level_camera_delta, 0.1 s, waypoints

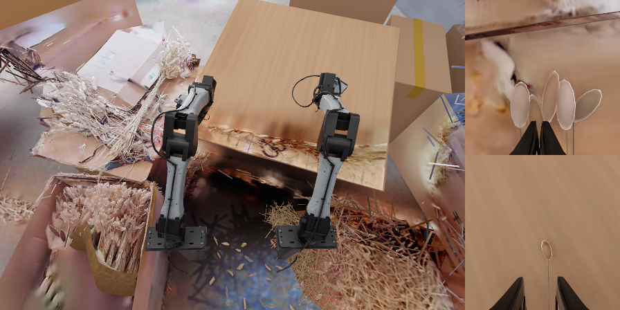R 444 912 764, 47 71 52, 72 3 -69, 24. L -165 935 681, -38 91 18, 43 0 90, 5. Camera 1455, 1 88 47, 100 -1 0

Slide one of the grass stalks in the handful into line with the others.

R499499501499499500501 L495501504500499500498
